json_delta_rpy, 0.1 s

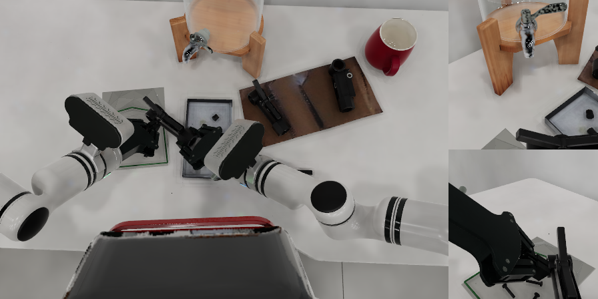R 349 50 70, 50 65 -57, 77 -64 -5, 30. L 371 119 81, 58 -39 -71, -63 -77 -9, 3. Camera 105 -15 796, 29 0 -96, -1 -100 0

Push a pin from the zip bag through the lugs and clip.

{"right": {"grip": 0.00}, "left": {"position": {"x": 2.1, "y": -1.3, "z": 0.1}, "grip": 0.04}}
